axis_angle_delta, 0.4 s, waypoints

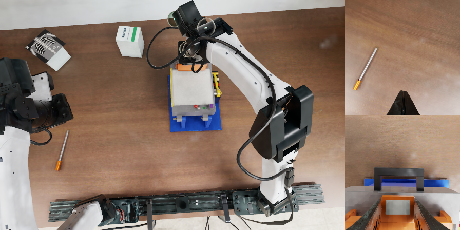R 470 -53 157, 40 1 -92, -4 -100 -3, 29. L 269 324 238, 33 10 -94, 30 -95 0, 0. Camera 61 30 791, 31 -1 -95, -7 -100 -1

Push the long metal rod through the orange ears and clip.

right position: 0.0 0.1 -0.8; rotation: -0.90 0.42 -0.04 1.7; gripper: 0.0
